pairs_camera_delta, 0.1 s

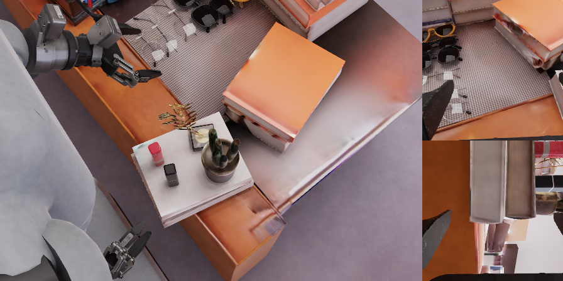R -123 169 1026, 64 -71 29, 1 -36 -93, 100. L -115 -170 1019, 74 -8 66, 42 83 -37, 100. Camera 1055, 0 -36 -93

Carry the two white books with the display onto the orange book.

R: position x=+19 y=-19 z=+5 rotation rx=+0.3 ry=+0.2 rz=-0.1
